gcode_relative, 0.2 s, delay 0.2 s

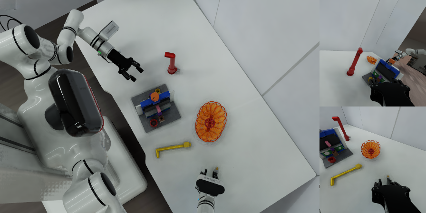R 347 -340 50, 46 44 -77, 68 -73 -1, 25. L 288 155 126, 39 -87 -29, -77 -48 42, 55. Camera 144 -314 1347, 13 24 -96, 87 -49 -1

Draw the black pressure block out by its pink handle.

T1 G91 G1 X-4.6 Y28.0 Z6.8 A-0.1 B0.0 C3.6 S25.1
